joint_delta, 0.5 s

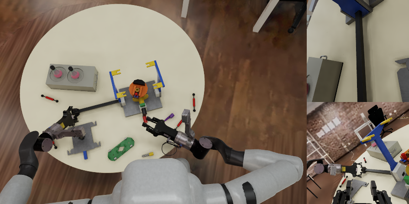R joints 24 61 -78 -123 74 -25 3, 317 8 193, 54 84 4, 70 -43 -56, 36. L joints 6 73 25 -88 2 -15 -14, 453 375 30, 69 -40 -61, -70 -11 -71, 25. Camera 63 -4 1176, 33 -2 -94, -11 -99 -2

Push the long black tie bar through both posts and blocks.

R500500500500500500500501 L483476508462516550488475
